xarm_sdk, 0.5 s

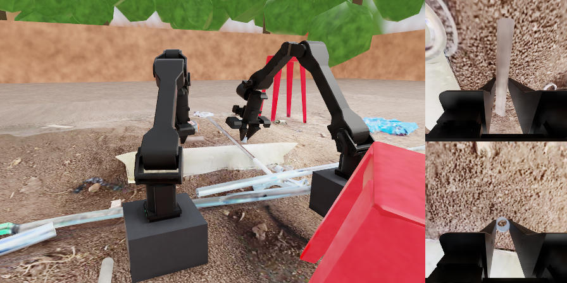R 484 -188 94, 30 10 -95, 12 -99 -7, 18. L 504 69 107, 20 -7 -98, 98 -6 21, 18. Camera -484 335 372, 90 -36 -26, -37 -93 0
right.set_servo_cartesian([483.7, -188.3, 93.9, -175.9, -17.9, 5.7])
right.set_gripper_position(178)
left.set_servo_cartesian([503.6, 69.5, 106.6, 167.9, 3.0, 85.6])
left.set_gripper_position(176)

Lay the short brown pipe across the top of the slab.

right.set_servo_cartesian([469.3, -191.5, 112.6, -175.9, -17.8, 5.7])
right.set_gripper_position(0)
left.set_servo_cartesian([493.0, 71.9, 122.5, 168.0, 3.1, 85.6])
left.set_gripper_position(0)
